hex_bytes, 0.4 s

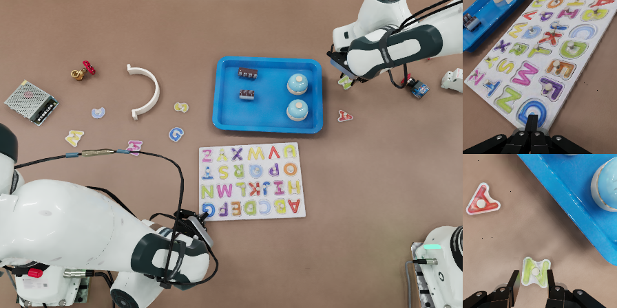R 341 1006 633, 1 100 0, -73 1 68, 37. L -107 1021 201, 37 70 62, 56 36 -75, 0. Camera 1043, -3 93 35, 100 3 0

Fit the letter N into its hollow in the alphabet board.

8097FA84C800800800984800800800800800800FF4
